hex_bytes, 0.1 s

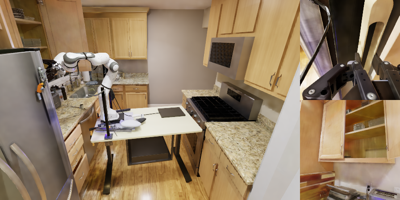R -822 303 1050, -22 51 -83, -97 -1 25, 26. Camera 893, 0 38 92, 100 0 0

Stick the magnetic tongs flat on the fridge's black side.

800800800800800800FFF
